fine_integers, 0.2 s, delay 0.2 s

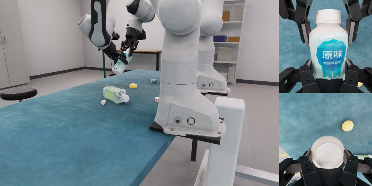R 441 -199 180, 8 42 -90, -93 35 9, 56. L 450 -166 137, -29 -67 -69, -94 35 6, 53. Camera -152 842 276, 42 -87 -27, -90 -44 0
44069,-19934,17964,-15712,23173,4485,5607,44980,-16644,13708,13870,-19467,5311,5284

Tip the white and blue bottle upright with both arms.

44690,-19380,16606,-16828,26270,728,1617,45128,-17920,11438,10721,-16400,7414,1426
